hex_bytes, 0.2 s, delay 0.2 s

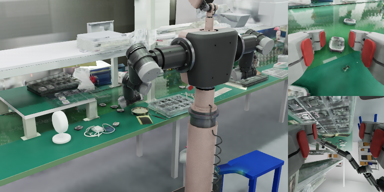R 329 743 2120, -74 59 -33, 41 0 -91, 105. L -124 839 2187, -21 43 88, 97 0 23, 61. Base. Camera 860, 0 34 94, 100 0 0

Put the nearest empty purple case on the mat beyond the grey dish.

80080080080080080002F7F080A80080080080072E800800800
